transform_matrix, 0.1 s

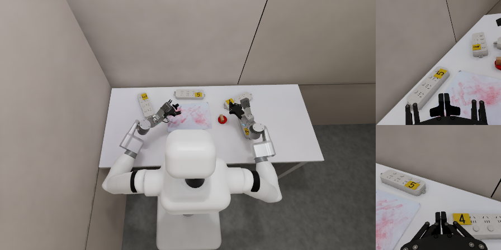R 533 -249 161, 86 43 -27, 46 -88 7, 0. L 512 79 176, 70 -68 -23, -72 -65 -26, 0. Camera -179 31 1250, 46 -1 -89, -1 -100 1
right matrix: 0.210 0.463 0.861 0.533 0.188 -0.884 0.429 -0.249 0.960 0.072 -0.272 0.161; gripper: 0.000
left matrix: -0.029 -0.718 0.695 0.512 -0.346 -0.645 -0.681 0.079 0.938 -0.260 -0.229 0.176; gripper: 0.000

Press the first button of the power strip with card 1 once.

right matrix: 0.333 0.526 0.782 0.519 0.279 -0.848 0.451 -0.310 0.901 0.068 -0.429 0.142
left matrix: 0.018 -0.832 0.555 0.468 -0.447 -0.503 -0.740 0.082 0.894 -0.234 -0.381 0.158
